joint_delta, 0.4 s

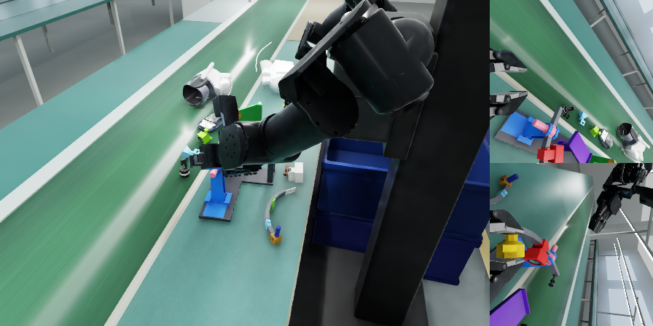R joints 139 -127 -71 -118 -35 -19 -27, 259 22 179, 50 84 -21, 85 -52 -4, 34. L joints -18 109 -61 -136 54 -5 9, 358 301 272, 71 -42 -57, -66 -69 -30, 28. Camera 52 989 788, 21 -79 -57, -97 -26 0

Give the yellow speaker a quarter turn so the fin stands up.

R497496497501497504500499 L500500500500500500500499
